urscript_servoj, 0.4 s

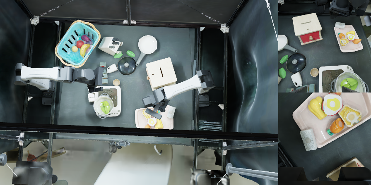R joints 14 94 79 -81 -7 -43, -67 -238 135, -7 -14 -99, 47 87 -15, 17. L joints 1 73 74 -43 1 0, -10 123 242, -3 -75 -67, -100 3 1, 73. Camera -393 -87 2214, 17 0 -99, 1 -100 0
servoj([0.2433, 1.6430, 1.3747, -1.4101, -0.1148, -0.7511]) # right
rq_move(195) # right
servoj([0.0121, 1.2704, 1.2880, -0.7469, 0.0146, -0.0008]) # left
rq_move(5) # left

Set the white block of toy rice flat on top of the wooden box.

servoj([0.5052, 1.5749, 1.1743, -1.2046, -0.0305, -0.6213]) # right
rq_move(55) # right
